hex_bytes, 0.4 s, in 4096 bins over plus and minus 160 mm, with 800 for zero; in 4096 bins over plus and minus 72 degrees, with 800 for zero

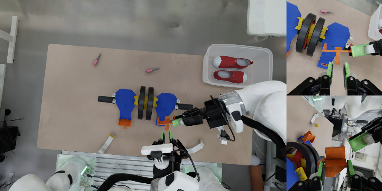R 126 554 -70, -89 32 -32, -27 -94 -19, 42. L 87 530 -120, 16 78 60, 94 -30 13, 19. Camera 819, 0 100 5, 100 0 0

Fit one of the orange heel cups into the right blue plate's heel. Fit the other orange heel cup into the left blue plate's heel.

7FB8047FE800800800FC37F67F18B07FD8037EFC53
